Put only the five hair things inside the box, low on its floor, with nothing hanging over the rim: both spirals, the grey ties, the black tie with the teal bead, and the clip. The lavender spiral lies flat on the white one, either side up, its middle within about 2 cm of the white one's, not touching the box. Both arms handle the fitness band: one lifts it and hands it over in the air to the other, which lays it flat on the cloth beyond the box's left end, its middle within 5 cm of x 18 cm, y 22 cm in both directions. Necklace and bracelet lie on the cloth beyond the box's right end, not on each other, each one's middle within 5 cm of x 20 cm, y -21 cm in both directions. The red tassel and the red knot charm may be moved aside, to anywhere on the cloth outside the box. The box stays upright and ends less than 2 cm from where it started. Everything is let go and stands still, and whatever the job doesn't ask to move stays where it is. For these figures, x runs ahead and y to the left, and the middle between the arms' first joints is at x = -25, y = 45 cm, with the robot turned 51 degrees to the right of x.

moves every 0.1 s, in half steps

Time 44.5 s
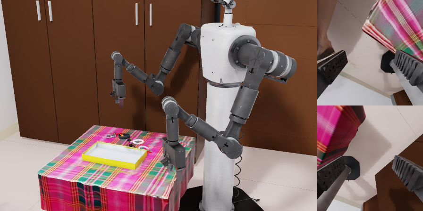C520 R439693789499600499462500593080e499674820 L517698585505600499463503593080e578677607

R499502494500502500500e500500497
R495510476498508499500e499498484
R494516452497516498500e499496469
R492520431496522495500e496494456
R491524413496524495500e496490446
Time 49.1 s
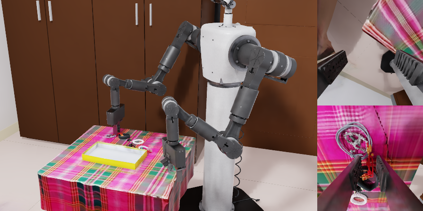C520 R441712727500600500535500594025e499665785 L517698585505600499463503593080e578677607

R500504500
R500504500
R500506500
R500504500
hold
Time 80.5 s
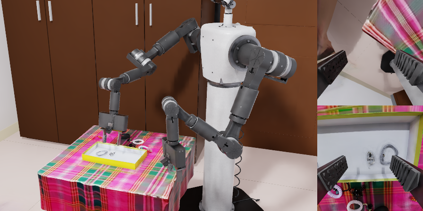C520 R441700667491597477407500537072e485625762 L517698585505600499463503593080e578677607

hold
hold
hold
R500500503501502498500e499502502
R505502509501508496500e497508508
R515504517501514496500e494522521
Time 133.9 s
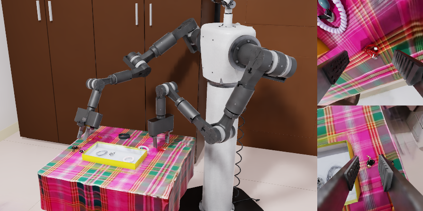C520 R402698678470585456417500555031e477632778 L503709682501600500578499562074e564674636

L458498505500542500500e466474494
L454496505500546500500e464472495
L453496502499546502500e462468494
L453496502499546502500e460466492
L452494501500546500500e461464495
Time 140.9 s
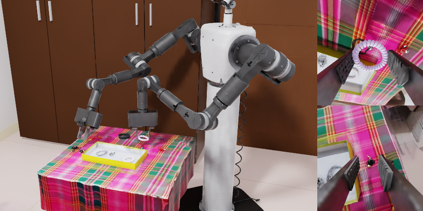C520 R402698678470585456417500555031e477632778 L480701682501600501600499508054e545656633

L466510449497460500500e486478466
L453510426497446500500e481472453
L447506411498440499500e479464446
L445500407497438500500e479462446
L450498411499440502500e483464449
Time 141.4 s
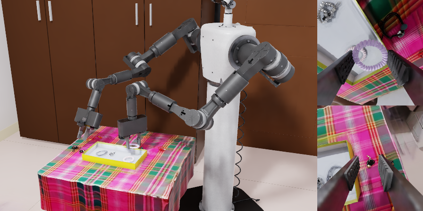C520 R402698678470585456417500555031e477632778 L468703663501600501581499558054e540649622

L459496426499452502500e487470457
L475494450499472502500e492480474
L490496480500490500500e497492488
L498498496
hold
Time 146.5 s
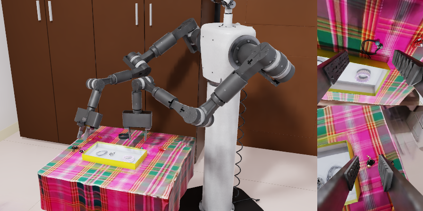C520 R402698678470585456417500555031e477632778 L474702683501600500599499489074e540651633

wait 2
L501512498500504500500
L502522497500506500500
L504524498500506500500
L504522498500506500500
L502520497
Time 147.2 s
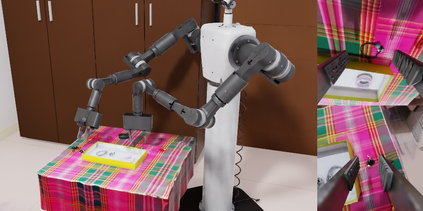C520 R402698678470585456417500555031e477632778 L474706684500600501599500483074e541652633

L502520497500504500500
L504518498
L502516497498504499500e510512510
L502514497e509512512
L503512502501502498500
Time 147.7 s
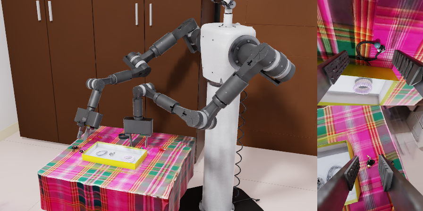C520 R402698678470585456417500555031e477632778 L475711682501600499598499480074e543654634

L502506501
L500506500
L500508500
L501510498
L501508498
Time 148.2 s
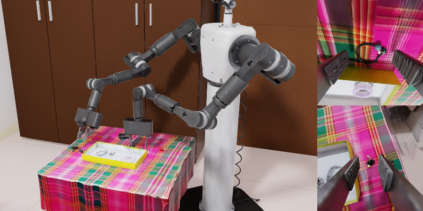C520 R402698678470585456417500555031e477632778 L475713683501600500598499480074e544655634

L500506500
L500508500e507508508
L500506500e508510509
L502506501
L500506500
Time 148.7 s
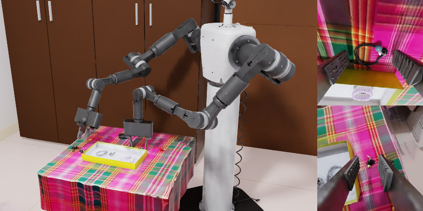C520 R402698678470585456417500555031e477632778 L475714683501600500598499479074e545656635

L500506500
L500504500
L500504500
L500504500
L500504500
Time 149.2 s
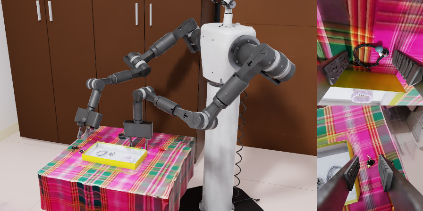C520 R402698678470585456417500555031e477632778 L475715683501600500598499480074e545656635

L500506500
L501506498
L501506498
hold
hold
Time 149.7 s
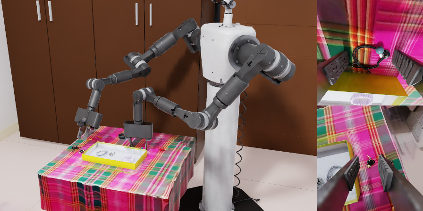C520 R402698678470585456417500555031e477632778 L475717683501600500598499480074e545657635

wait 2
L500502503
L501502506
L501502506500500500495
L500500503500500500495
L500500500500500500490
L500502500500500500490
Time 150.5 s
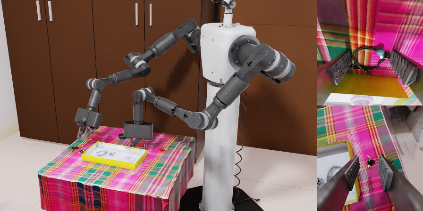C520 R402698678470585456417500555031e477632778 L475717683501600500598499480064e545657636

L500500500500500500490
L500500500500500500490
L500500500500500500490
L500500500500500500495
L500500500500500500495
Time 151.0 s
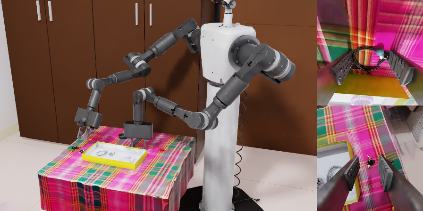C520 R402698678470585456417500555031e477632778 L475717683500600500598500480059e545657636

L500488500500500500495
L500476500500500500505
L500472500
L499472502
L497472500
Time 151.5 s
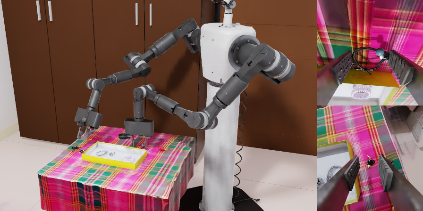C520 R402698678470585456417500555031e477632778 L476712683502600499598498479059e545656636

L497476500
L499476502
L499472502
L497470500
L497470500
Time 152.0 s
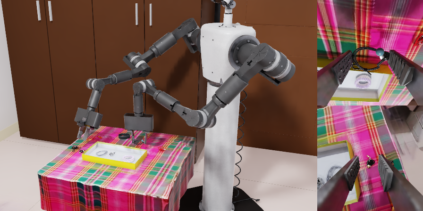C520 R402698678470585456417500555031e477632778 L476706683502600499598498479059e543654635

L499470502
L499476502
L497490500
hold
hold
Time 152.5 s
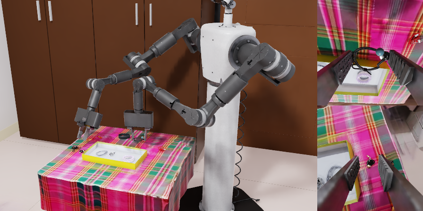C520 R402698678470585456417500555031e477632778 L476702683501600499598499479059e541652635

hold
L491500495502496501500e496494495
L468506483503488500500e484476485
L439510461505476496500e467450474
L415506440507464498500e456428466
L400494420507458500500e452414463
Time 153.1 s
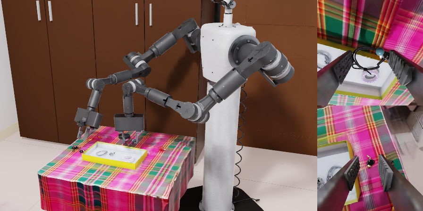C520 R402698678470585456417500555031e477632778 L462704676502600507600498500059e535642630

L397482411509454502500e455408463
L404472411510454503500e462412468
L421470422508460503500e473428476
L450476447505474504500e484454485
L480486477500492503500e495482491
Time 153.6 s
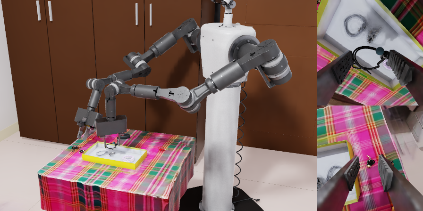C520 R402698678470585456417500555031e477632778 L443699660496599514595499532059e528625624

L496496495
hold
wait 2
L500512500
L500524500
L503528500
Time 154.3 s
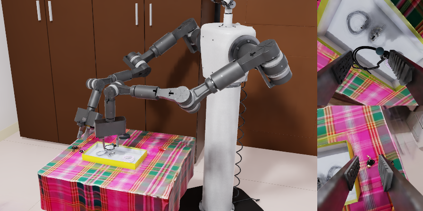C520 R402698678470585456417500555031e477632778 L442701658495599514594500533059e528625624

L503530500
L502526501
L503526502
L503526502
L503528502
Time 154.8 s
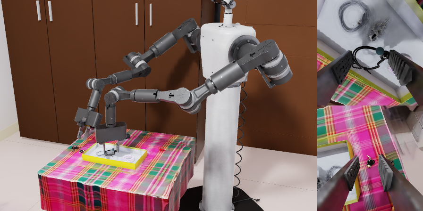C520 R402698678470585456417500555031e477632778 L442708658495599514594500533059e528627625

L502528501
L502526501
L502520501
L503518502
L502512501
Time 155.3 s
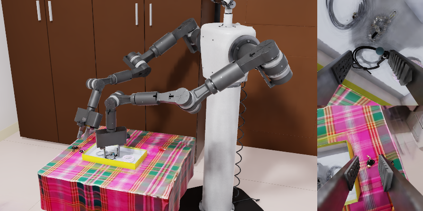C520 R402698678470585456417500555031e477632778 L443713658496599513594500533059e528628628

L502508501
L502504501500500500514
L502502501500500500508
hold
hold
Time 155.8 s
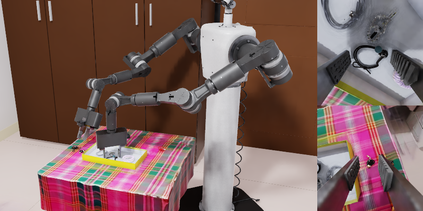C520 R402698678470585456417500555031e477632778 L443714658496599513594500533068e528628628

hold
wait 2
L500488500
L500476500
L497472500
L498472499
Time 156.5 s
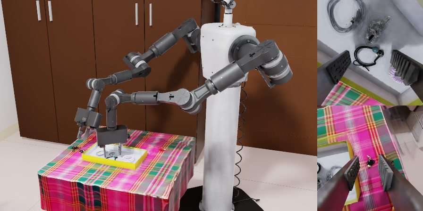C520 R402698678470585456417500555031e477632778 L443711659496599514595499532068e529628627

L498470499
L498472499
L498472499500500500495
L498472499500500500495
L498470499500500500490
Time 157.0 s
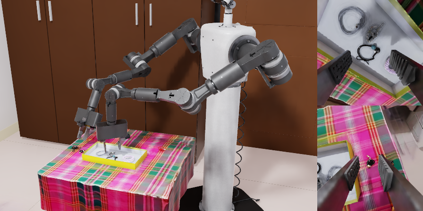C520 R402698678470585456417500555031e477632778 L444704659497599514595499532062e528627624

L498470499500500500490
L497478500500500500490
L498492499500500500490
L498498499500500500490
L500500500500500500490
